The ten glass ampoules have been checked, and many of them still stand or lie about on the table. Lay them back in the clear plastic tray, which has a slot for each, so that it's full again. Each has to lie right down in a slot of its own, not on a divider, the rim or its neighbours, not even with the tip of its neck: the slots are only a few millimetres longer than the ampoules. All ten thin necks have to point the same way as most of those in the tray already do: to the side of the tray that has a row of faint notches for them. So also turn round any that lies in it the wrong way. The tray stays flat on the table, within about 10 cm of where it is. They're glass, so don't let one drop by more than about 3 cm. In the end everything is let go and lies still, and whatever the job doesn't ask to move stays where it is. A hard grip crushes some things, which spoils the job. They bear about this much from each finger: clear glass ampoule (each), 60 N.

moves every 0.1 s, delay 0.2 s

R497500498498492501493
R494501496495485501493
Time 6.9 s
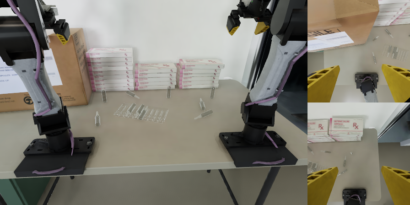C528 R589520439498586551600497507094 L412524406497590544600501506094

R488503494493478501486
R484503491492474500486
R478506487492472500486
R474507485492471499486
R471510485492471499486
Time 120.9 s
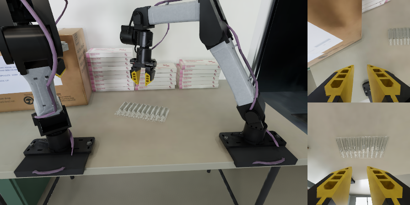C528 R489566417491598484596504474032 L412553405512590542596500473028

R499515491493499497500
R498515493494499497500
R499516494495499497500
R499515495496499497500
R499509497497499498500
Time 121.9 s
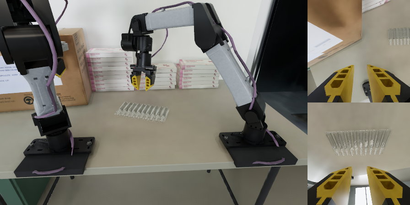C528 R489570414494597475597499475032 L412553405512590542596500473028

hold
hold
hold
hold
hold
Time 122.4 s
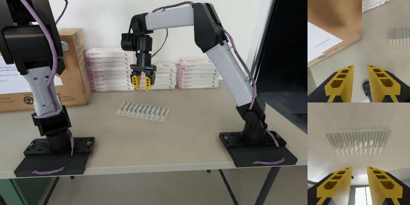C528 R489570414494597475597499475032 L412553405512590542596500473028

hold
hold
hold
hold
hold
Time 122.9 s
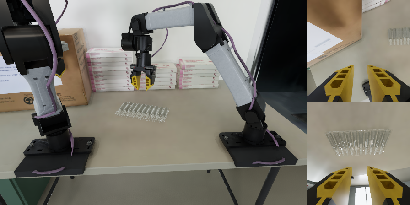C528 R489570414494597475597499475032 L412553405512590542596500473028

done
